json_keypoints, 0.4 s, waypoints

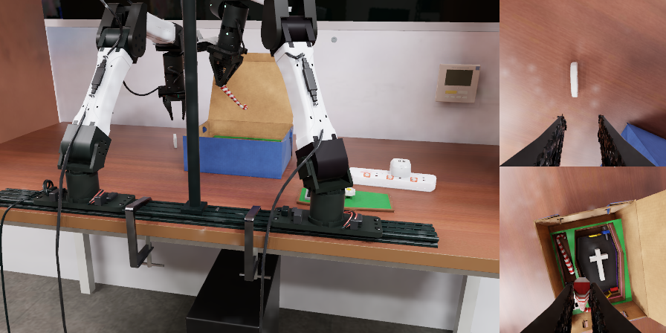R 341 44 232, 14 25 -96, 97 -24 8, 11. L 493 228 103, 21 5 -98, 38 -92 4, 27. Camera -749 -257 367, 93 19 -31, 20 -98 1
{"right": {"points": [323.7, 13.4, 347.2, 325.8, 47.7, 231.1, 356.3, 40.2, 233.7]}, "left": {"points": [467.8, 222.1, 220.2, 502.3, 206.4, 104.0, 484.4, 249.7, 102.2]}}

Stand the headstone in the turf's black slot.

{"right": {"points": [310.1, 23.2, 313.7, 314.9, 50.6, 196.6, 334.2, 45.3, 197.8]}, "left": {"points": [468.8, 227.3, 213.6, 501.6, 215.3, 96.4, 482.5, 259.0, 96.2]}}
